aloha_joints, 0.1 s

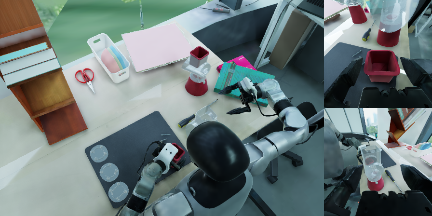R joints 13 -92 -2 17 87 -17 89, 221 -242 220, 32 93 -21, 95 -33 -1, 84. L joints -18 46 -36 -41 -30 41 -18, 204 -21 69, 30 -83 -48, -95 -31 -5, 84. Camera -103 229 1017, 45 -28 -85, -52 -85 0
[-0.307, 0.800, -0.623, -0.721, -0.518, 0.709, -0.320, 1.00, 0.228, -1.605, -0.033, 0.300, 1.518, -0.295, 1.561, 1.00]

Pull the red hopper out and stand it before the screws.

[-0.287, 0.831, -0.585, -0.755, -0.554, 0.714, -0.326, 0.99, 0.253, -1.613, -0.051, 0.304, 1.531, -0.294, 1.557, 1.00]
